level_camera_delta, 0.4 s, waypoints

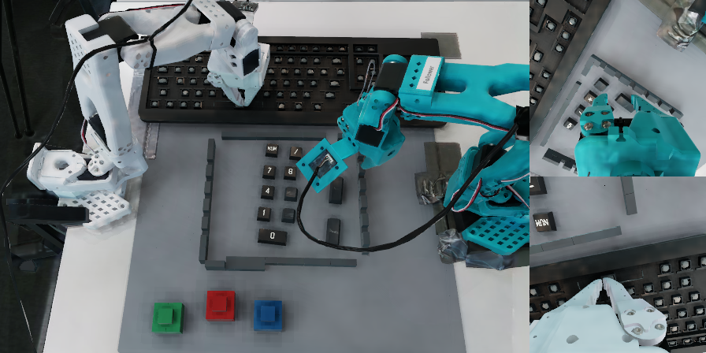R -52 557 381, 0 100 0, -97 0 23, 0. L 106 523 275, 0 100 2, 53 2 -84, 27. Camera 582, -1 91 42, 100 1 0

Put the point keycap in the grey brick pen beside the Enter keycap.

R500500500 L549501545500452498501
